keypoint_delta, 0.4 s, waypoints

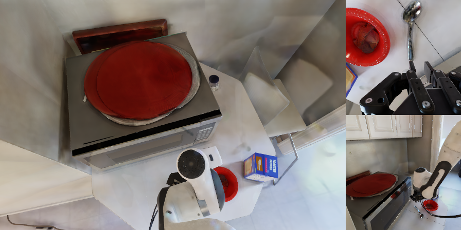R 100 796 173, 15 97 21, -90 5 44, 24. Camera 923, 0 89 45, 100 0 0

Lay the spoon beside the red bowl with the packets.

R498499497507498499499499504
